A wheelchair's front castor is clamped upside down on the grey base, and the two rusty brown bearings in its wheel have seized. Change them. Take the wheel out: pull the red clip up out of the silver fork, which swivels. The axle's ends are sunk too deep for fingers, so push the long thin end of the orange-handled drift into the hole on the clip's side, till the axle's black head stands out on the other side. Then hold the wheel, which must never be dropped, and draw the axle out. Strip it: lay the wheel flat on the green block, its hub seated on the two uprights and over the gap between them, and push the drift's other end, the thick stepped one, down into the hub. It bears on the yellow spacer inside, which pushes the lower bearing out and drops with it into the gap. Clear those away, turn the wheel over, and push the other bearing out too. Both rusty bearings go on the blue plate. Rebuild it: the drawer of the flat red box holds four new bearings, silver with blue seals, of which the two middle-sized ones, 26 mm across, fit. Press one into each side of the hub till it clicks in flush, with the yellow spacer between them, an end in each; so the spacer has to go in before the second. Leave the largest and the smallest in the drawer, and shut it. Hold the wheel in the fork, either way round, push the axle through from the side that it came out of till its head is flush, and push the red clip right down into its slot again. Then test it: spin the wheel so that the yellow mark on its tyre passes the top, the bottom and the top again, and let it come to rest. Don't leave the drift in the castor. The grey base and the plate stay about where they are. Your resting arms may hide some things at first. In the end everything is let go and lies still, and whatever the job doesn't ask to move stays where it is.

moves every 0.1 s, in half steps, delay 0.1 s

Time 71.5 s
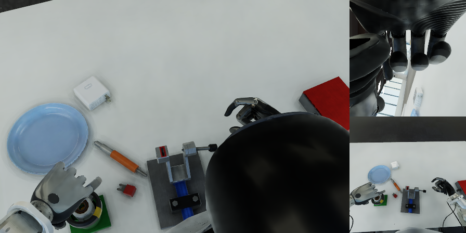C560 R528649336402494479521499402027e577644278 L457653299483598513558499582080e456632237

L495504496
L496502499
hold
hold
hold
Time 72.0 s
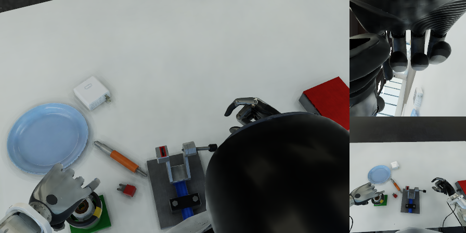C560 R528649336402494479521499402027e577644278 L456654298484598512556499583081e456632237

L502514499
L502524499
L502526499
L500522500
L500518500
L502516501
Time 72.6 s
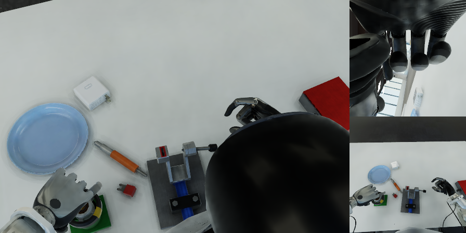C560 R528649336402494479521499402027e577644278 L457658298484598512556499583081e458634237

L502516501
L501514502
L501514502
L499510502
L499504502
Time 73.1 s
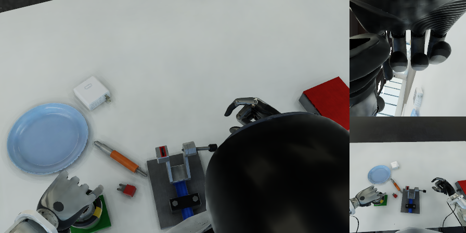C560 R528649336402494479521499402027e577644278 L457662298484598512556499583081e460636238

L501498502502502501470
L503496503502502501470
L501498502499500502484
L501498502500500500484
L503498503500500500484
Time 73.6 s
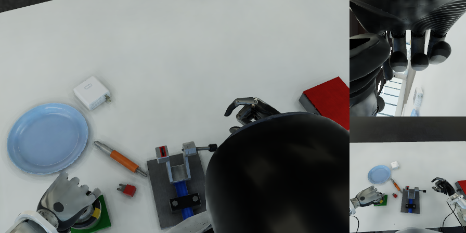C560 R528649336402494479521499402027e577644278 L457662298483598512556500583069e460636238

L503498503
L503498503
L503498503
L502498501
hold
